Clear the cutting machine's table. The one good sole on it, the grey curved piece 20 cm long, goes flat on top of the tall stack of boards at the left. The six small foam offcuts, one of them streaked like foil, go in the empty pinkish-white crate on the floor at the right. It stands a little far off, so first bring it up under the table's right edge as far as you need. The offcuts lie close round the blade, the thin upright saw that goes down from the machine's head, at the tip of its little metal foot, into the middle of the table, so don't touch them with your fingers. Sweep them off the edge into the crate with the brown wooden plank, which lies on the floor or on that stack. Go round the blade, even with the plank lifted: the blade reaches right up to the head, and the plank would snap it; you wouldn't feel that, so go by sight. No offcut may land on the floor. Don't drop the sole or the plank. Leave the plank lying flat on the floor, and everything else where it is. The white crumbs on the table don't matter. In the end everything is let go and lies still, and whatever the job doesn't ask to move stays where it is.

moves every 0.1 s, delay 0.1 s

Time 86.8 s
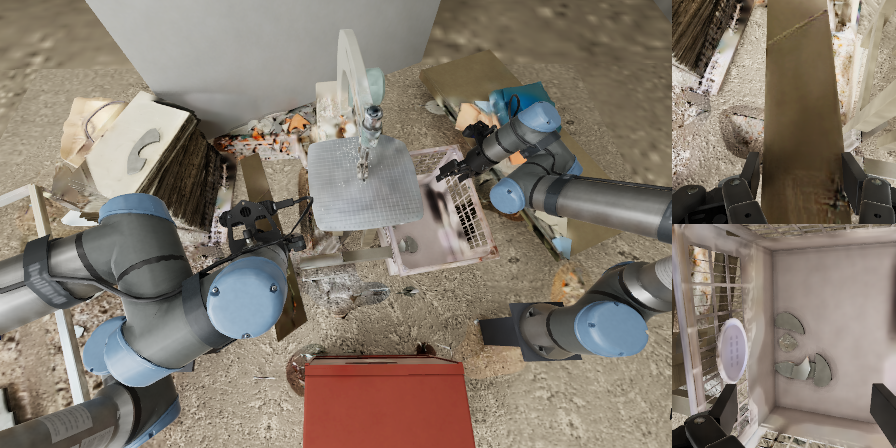C568 R590693365466594504593533517087 L459642298484586548595500531056

L418546521501489500490
L432541511501491501490
L449532505501493501490
L469520502501495500490
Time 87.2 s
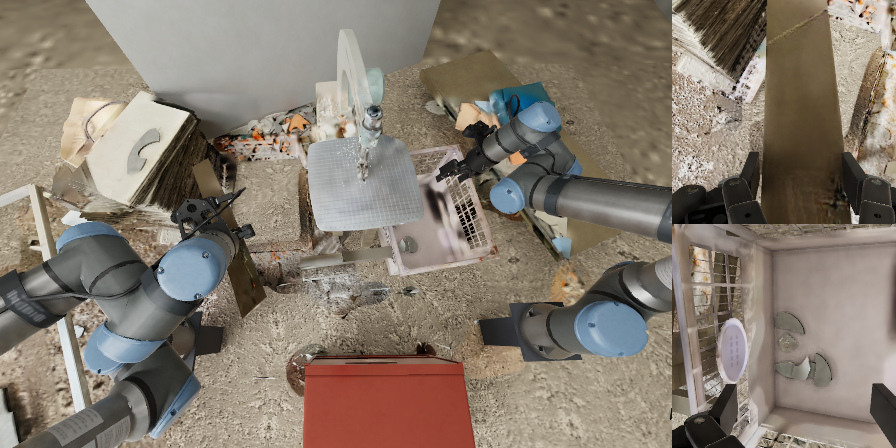C568 R590693365466594504593533517087 L431658306477585547590500544056

L486509501
L497502500
hold
hold
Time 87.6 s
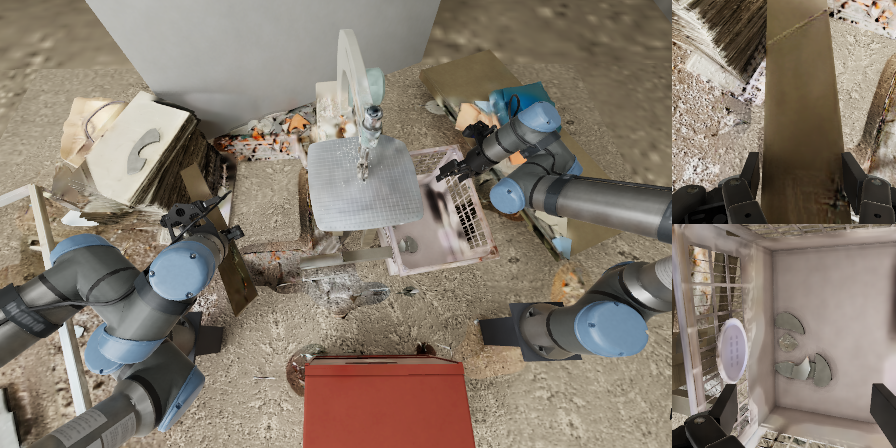C568 R590693365466594504593533517087 L425662307476585547588500547056

hold
L501500502
L504502508499501500490
L509504517
L514508526499502500490
L518512535
L520517543498503500490
